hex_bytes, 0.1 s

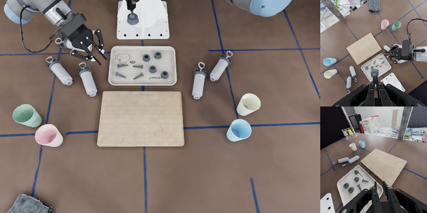R -196 632 474, 56 75 -36, -70 19 -69, 25. L -64 404 490, 0 100 0, -85 0 53, 6. Camera 809, 3 91 41, 100 -4 0

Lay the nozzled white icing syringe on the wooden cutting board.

7AA8B785674567C8A2B88800800800800800800FFE
